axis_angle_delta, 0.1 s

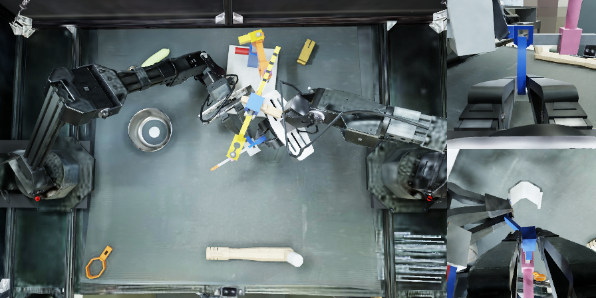R 81 -81 146, -15 33 -93, -86 -51 -4, 12. L 92 -46 92, -86 -51 -4, -51 86 -2, 7. Camera 1 -7 855, 8 2 -100, 0 -100 -2

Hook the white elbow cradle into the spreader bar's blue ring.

right position: 0.0 0.0 0.0; rotation: 0.50 -0.86 -0.05 0.1; gripper: 0.0
left position: 0.0 0.1 -0.7; rotation: 0.89 0.43 -0.13 0.7; gripper: 0.0
